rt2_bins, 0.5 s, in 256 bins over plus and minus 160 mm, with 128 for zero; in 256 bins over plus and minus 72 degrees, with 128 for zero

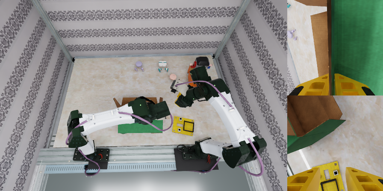R 225 -173 244, 23 47 -85, 89 -46 -1, 30. L 182 -6 213, 55 -3 -83, -83 6 -55, 3. Camera -151 2 956, 49 0 -87, -2 -100 -1

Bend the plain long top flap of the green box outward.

0 128 128 128 128 128 128 172 128 128 128 128 128 128 255
